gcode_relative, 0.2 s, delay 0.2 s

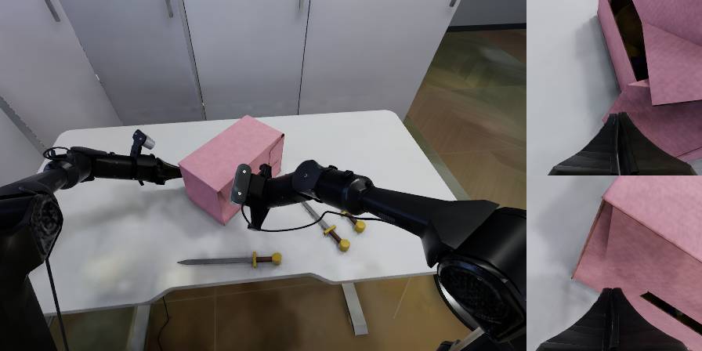R 353 15 97, 39 59 -71, 92 -24 30, 0. L 479 179 68, 32 -77 -55, -79 -54 30, 0. Camera -15 -10 607, 65 -5 -76, -7 -100 0

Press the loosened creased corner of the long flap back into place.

T1 G91 G1 X7.3 Y6.2 Z0.6
T2 G91 G1 X-3.9 Y-8.4 Z-6.2 A0.0 B-0.7 C-0.9 S0.0
